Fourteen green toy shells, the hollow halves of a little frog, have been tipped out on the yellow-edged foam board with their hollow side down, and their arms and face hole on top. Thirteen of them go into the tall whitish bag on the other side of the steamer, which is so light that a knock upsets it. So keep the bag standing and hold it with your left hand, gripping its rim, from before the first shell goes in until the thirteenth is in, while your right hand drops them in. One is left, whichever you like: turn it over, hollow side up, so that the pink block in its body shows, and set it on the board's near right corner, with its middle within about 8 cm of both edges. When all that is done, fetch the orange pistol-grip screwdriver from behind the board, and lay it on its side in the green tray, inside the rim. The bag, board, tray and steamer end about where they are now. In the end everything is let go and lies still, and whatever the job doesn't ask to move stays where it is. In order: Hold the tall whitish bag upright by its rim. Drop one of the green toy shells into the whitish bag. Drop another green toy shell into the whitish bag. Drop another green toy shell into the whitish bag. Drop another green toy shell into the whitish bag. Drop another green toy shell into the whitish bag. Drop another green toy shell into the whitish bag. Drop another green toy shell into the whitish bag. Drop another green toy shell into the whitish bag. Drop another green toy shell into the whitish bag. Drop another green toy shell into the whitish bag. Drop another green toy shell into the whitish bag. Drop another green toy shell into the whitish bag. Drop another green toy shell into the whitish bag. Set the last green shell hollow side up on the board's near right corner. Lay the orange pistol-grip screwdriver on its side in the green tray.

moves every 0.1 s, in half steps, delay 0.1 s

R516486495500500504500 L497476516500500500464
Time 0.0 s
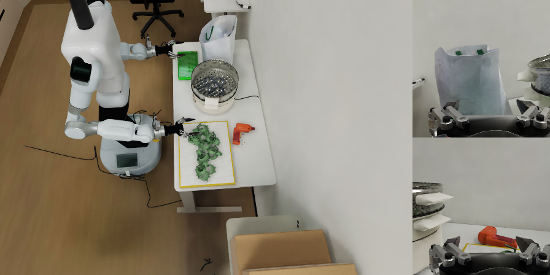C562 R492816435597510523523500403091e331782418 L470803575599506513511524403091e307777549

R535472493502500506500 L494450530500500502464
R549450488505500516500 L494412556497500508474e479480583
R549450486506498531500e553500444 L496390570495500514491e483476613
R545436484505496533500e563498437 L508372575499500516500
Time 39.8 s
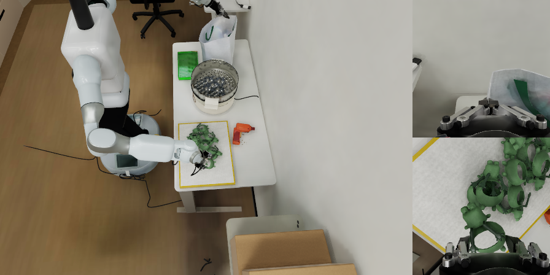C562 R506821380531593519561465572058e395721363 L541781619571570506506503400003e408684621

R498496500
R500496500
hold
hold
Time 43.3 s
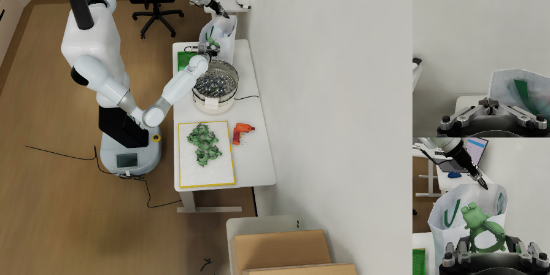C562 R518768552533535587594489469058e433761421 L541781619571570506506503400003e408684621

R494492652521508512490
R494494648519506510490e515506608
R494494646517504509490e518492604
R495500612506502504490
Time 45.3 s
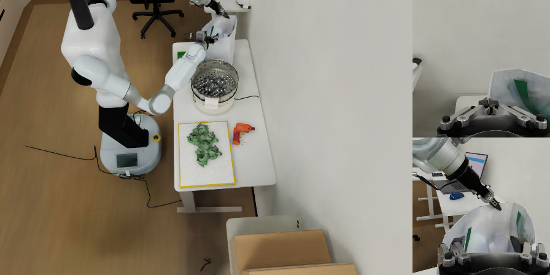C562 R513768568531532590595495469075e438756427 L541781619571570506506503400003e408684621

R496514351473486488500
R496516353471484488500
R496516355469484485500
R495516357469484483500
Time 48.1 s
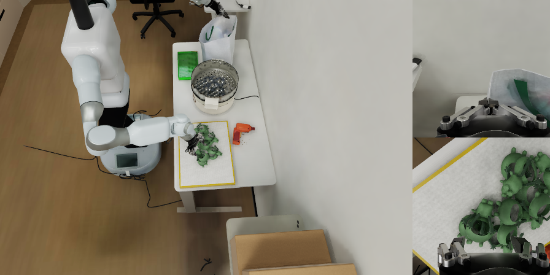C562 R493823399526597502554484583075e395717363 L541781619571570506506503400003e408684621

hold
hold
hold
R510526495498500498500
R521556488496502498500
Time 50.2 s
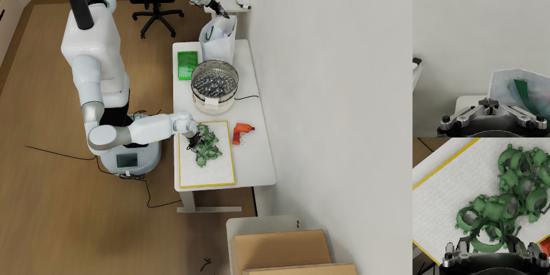C562 R497814400526596500555485582058e396718363 L541781619571570506506503400003e408684621

R496502500
R496502498
hold
hold
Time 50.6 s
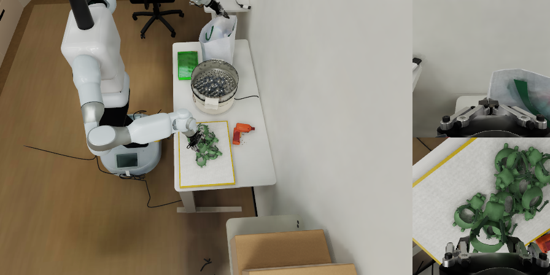C562 R496815400526597500555486582058e396719363 L541781619571570506506503400003e408684621

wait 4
R501482532
R503466562502502500490
R513448609514504501490
R516440630520506504490
R519438640524508504490
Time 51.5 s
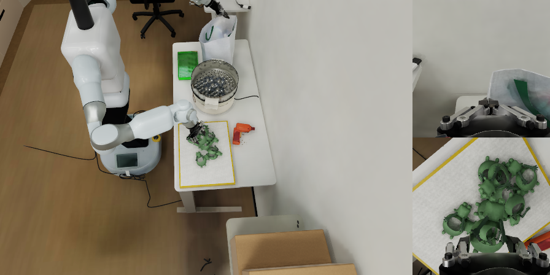C562 R496808413523597503559484579058e400720365 L541781619571570506506503400003e408684621

R519442644528510504490
R517448640530512504490
R515450638530512506490
R513454635531514509490
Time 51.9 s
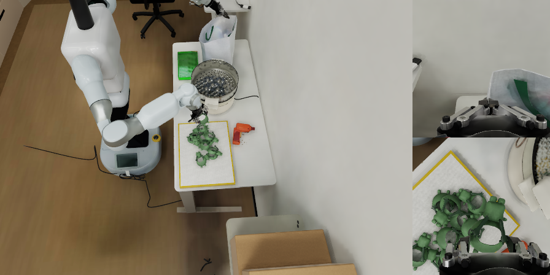C562 R498797440520596520567472569058e410722370 L541781619571570506506503400003e408684621

R515454638535514509490
R515458638536516507490
R515460636535518509490
R509464637537516511490
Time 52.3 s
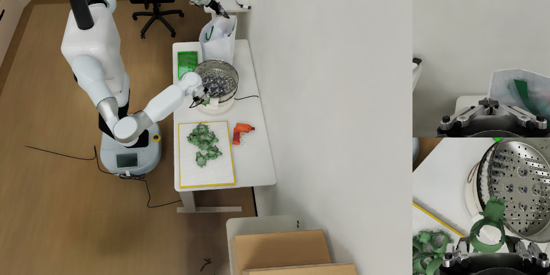C562 R501788467518590540576461552058e419726376 L541781619571570506506503400003e408684621

R511466635537516511490
R507470635537516511490
R507472637539516511490
R505474637539516511490
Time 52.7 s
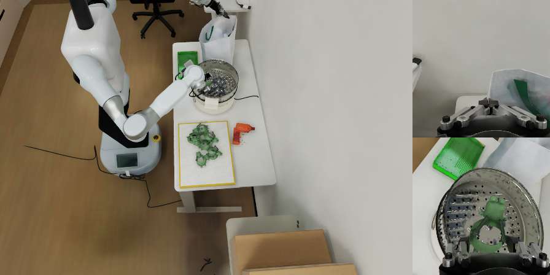C562 R504780494519577561585456530058e426732384 L541781619571570506506503400003e408684621

R505476637537518511490
R503478639537516513490e521574566
R501480641537514513490e518580576
R500482644537516513490
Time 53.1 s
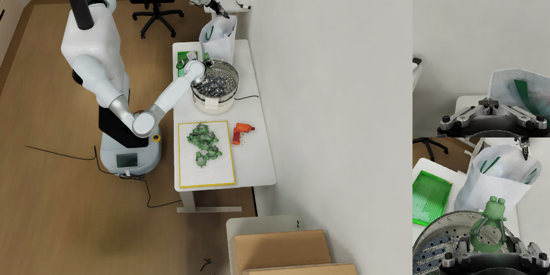C562 R506773520524560576590457506058e430743394 L541781619571570506506503400003e408684621

R498484646535514513490
R498484648533512511490
R500486646531514511490
R498490650529512512490
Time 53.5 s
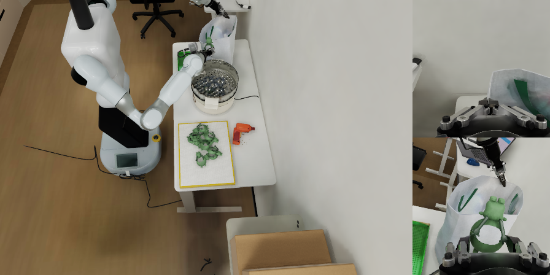C562 R509769547530542585592463486058e432757411 L541781619571570506506503400003e408684621

R496492652529510512490
R498492650525508510490
R496494650521506508490
R496498622514504505490
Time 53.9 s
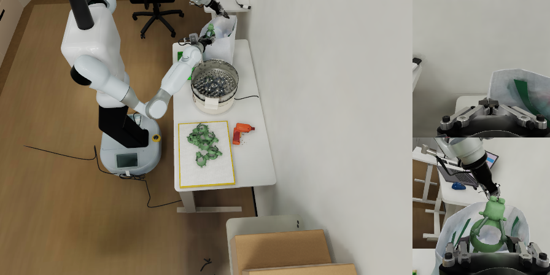C562 R511767574536528589592473472058e433765432 L541781619571570506506503400003e408684621

R490502596506500504490e521482566
R496502550502500502530e524472524
R501500516498498498530
R504502500498500498526
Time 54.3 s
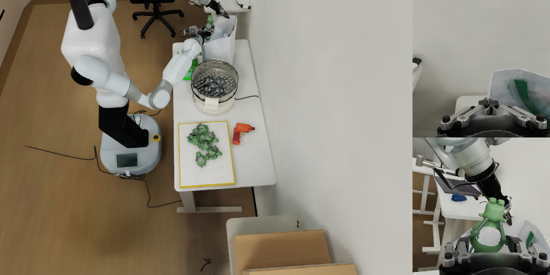C562 R510767589536524590592476470070e436764444 L541781619571570506506503400003e408684621

R506506498498502500509
R502504500
R502504500
hold
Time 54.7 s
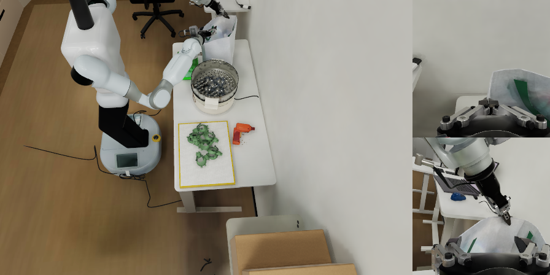C562 R511767589536525590592475470087e436764443 L541781619571570506506503400003e408684621

R500498472500500502488
R499496444500500502488
R498500398492498499491
R494508369486496499500e500474380
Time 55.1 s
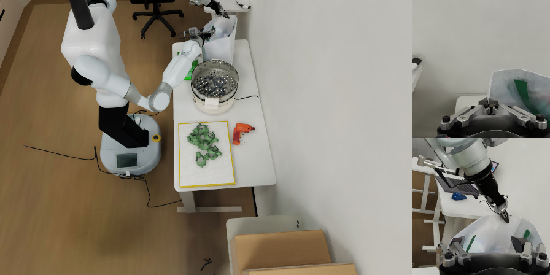C562 R509767582535526590593476471076e436763437 L541781619571570506506503400003e408684621

R498510353480496496500e496462369
R498516347476496494500
R496516351474494494500
R496520351472494496500
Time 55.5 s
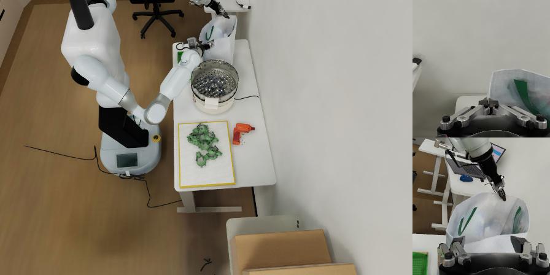C562 R506769556531537588593471480075e434757415 L541781619571570506506503400003e408684621

R498520351470494494500
R498524353470494494500
R498526355468494493500
R495526357466492493500
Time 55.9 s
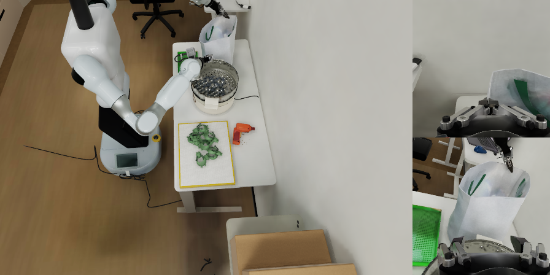C562 R504775529527554580593465492075e430746396 L541781619571570506506503400003e408684621

R493526359466492493500
R495528359466492493500
R493532361466492495500
R495532361466492495500
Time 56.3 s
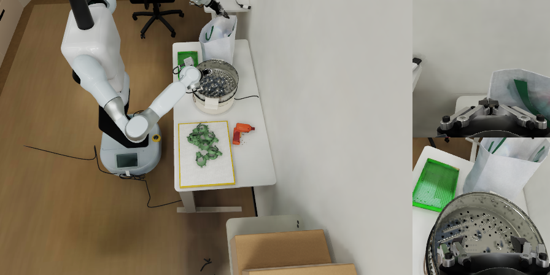C562 R501782502523571567592462508075e423735383 L541781619571570506506503400003e408684621

R493534365466492493500
R491536365466492493500
R489538367466490495500
R491540367466492495500
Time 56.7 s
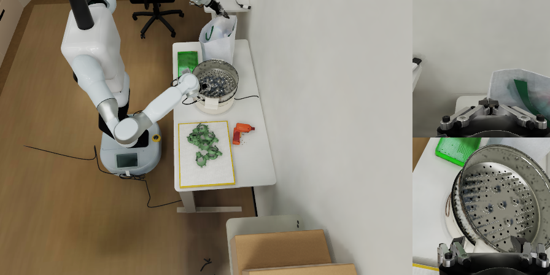C562 R499790475522584550589462524075e416728375 L541781619571570506506503400003e408684621

R490542369468492495500e458488473
R486544368468492497500e458492475
R484550370470492498500
R484554370470492498500
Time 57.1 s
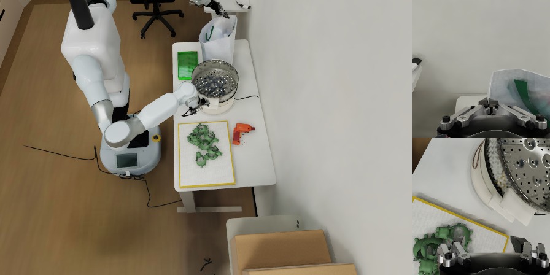C562 R498799449523592531586466539075e409724370 L541781619571570506506503400003e408684621

R481558368472494498500
R482560370474494498500
R483564368474496498500
R483566368476496500500
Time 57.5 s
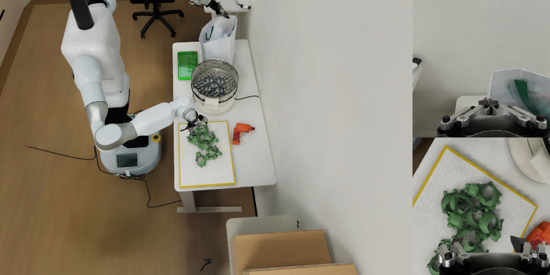C562 R495810423524596513582472551075e401722365 L541781619571570506506503400003e408684621

R480568374480496500500
R482570376482498499500
R482560404490500501500
R482550428e480508494
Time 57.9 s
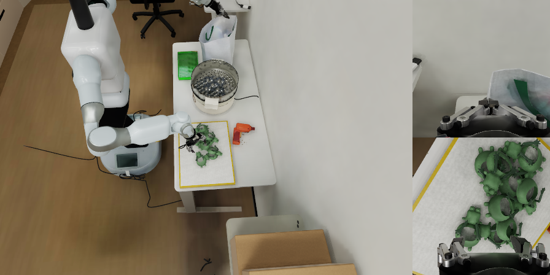C562 R493823400526597501579478557075e395720363 L541781619572570506506503400003e408684621

R491526461e488510497
R491512483
hold
hold
